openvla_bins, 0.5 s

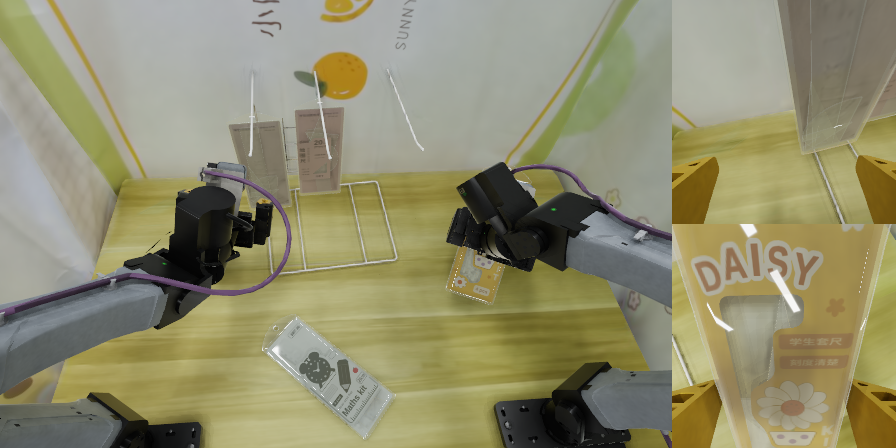R 265 25 702, 16 2 99, 94 31 -16, 83. L -179 -41 687, -2 -54 84, 98 14 11, 93. Camera 709, 3 -56 -83

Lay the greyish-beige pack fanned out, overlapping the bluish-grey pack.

164 136 107 107 139 163 179 162 152 131 165 141 127 255
